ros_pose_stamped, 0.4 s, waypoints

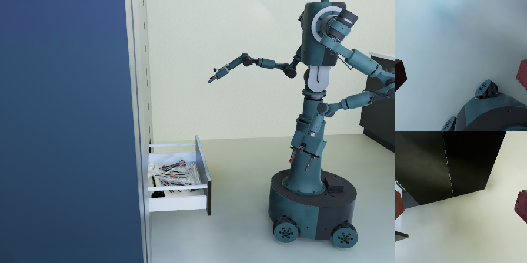R 668 -418 459, 81 -3 -59, -4 -100 1, 86. L 158 413 248, 32 28 -91, 68 -74 1, 86. Base. Camera 406 1927 943, 14 -93 -34, -99 -15 0
right_pose: {position: {x: 0.6679, y: -0.4184, z: 0.4588}, orientation: {x: 0.891, y: -0.015, z: 0.453, w: 0.011}}
right_gripper: {position: 0.0860}
left_pose: {position: {x: 0.1579, y: 0.4133, z: 0.2484}, orientation: {x: -0.909, y: -0.356, z: -0.202, w: 0.074}}
left_gripper: {position: 0.0860}
base: {forward: 0.0000, left: 0.0000, turn_left: 0.000}

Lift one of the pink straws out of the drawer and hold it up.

right_pose: {position: {x: 0.6683, y: -0.4182, z: 0.4593}, orientation: {x: 0.891, y: -0.015, z: 0.454, w: 0.011}}
left_pose: {position: {x: 0.1580, y: 0.4135, z: 0.2485}, orientation: {x: -0.909, y: -0.357, z: -0.203, w: 0.074}}
base: {forward: 0.0200, left: 0.0014, turn_left: -0.018}
